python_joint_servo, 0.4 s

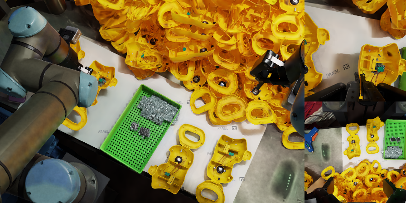R joints 91 -104 87 -73 -90 1, 371 -105 425, -1 0 -100, 0 100 0, 87. L joints 103 -103 142 -131 -104 186, 297 380 82, 10 -23 -97, 12 -96 24, 4. Camera 73 5 998, 27 16 -95, 50 -86 0
right.servo_j([1.580, -1.818, 1.519, -1.278, -1.577, 0.018])
right.gripper.move(0.087)
left.servo_j([1.799, -1.799, 2.471, -2.294, -1.813, 3.242])
left.gripper.move(0.004)

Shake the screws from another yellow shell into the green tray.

left.servo_j([1.196, -2.181, 2.512, -1.892, -1.445, 2.457])
left.gripper.move(0.000)
